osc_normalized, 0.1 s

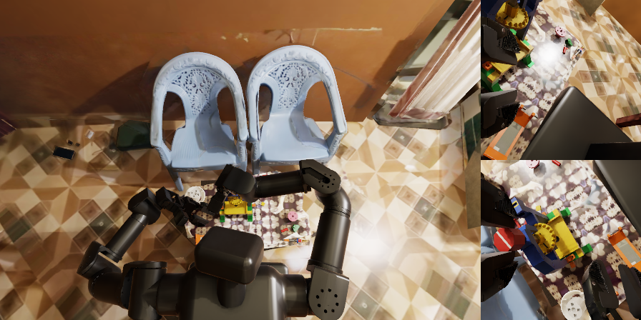R 397 18 317, 13 -7 -99, 48 88 0, 32. L 294 132 227, -17 -69 -71, -67 60 -43, 36. Camera 35 -27 1405, 43 2 -90, 2 -100 -1

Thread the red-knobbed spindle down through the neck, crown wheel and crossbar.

[0.002, 0.001, -0.018, 0.000, 0.000, 0.000, 1.00, 0.000, 0.000, 0.000, 0.000, 0.000, 0.000, 0.12]
